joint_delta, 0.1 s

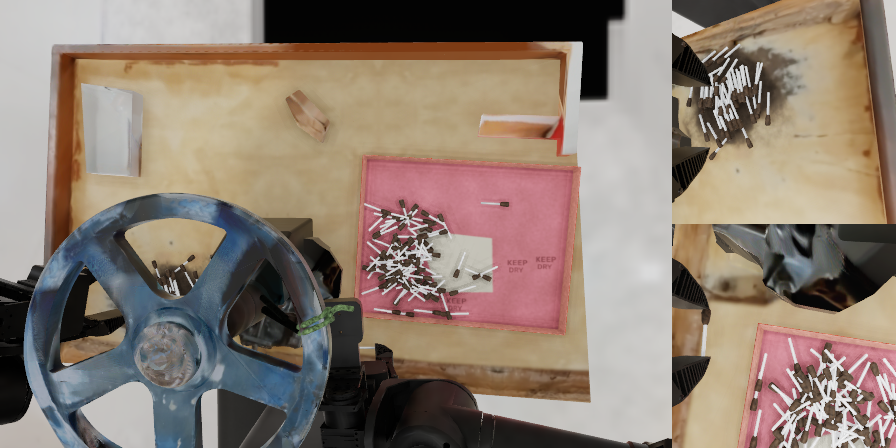R joints -78 -63 102 -142 -147 12 -77, 252 -152 57, 9 1 -100, 10 -100 0, 39. L joints -48 60 -56 -137 172 -58 85, 342 181 94, -5 -25 -97, 98 -19 0, 52. Camera 456 -206 874, -2 11 -99, 0 -99 -11

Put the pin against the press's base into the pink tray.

R466432488560472611542495 L500500500500500500500501
